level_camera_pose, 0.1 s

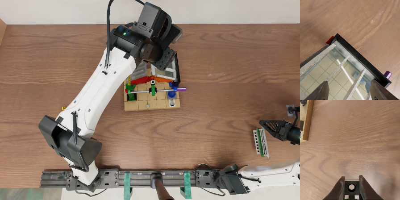R 459 702 149, -61 59 53, 74 66 11, 14. L 57 528 342, 46 81 35, 72 -12 -68, 45. Camera 784, 0 94 33, 100 0 0
R615675287439559553574566511014 L514632335546581535572488432045

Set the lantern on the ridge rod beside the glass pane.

R606672288445568549581557512000 L511626330553578533578470445045
